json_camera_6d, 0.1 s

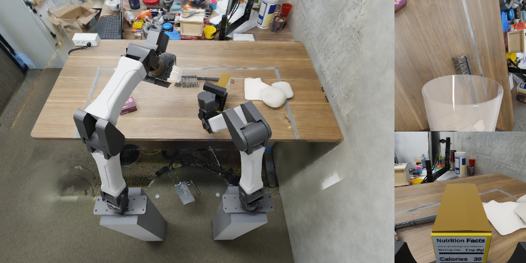R 104 -162 1006, 41 -68 60, 91 36 -20, 39. L -100 -228 832, 1 -14 99, 27 -95 -14, 67. Camera 861, 1 -52 -85
{"right": {"position": [0.104, -0.162, 1.006], "rotation": [0.080, -0.634, -0.770, 0.909, 0.363, -0.205], "gripper": 0.039}, "left": {"position": [-0.100, -0.228, 0.832], "rotation": [-0.962, -0.272, -0.033, 0.274, -0.952, -0.137], "gripper": 0.067}}

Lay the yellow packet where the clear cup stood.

{"right": {"position": [0.103, -0.156, 1.015], "rotation": [0.070, -0.642, -0.764, 0.909, 0.356, -0.216], "gripper": 0.000}, "left": {"position": [-0.100, -0.228, 0.832], "rotation": [-0.962, -0.272, -0.032, 0.274, -0.952, -0.138], "gripper": 0.027}}
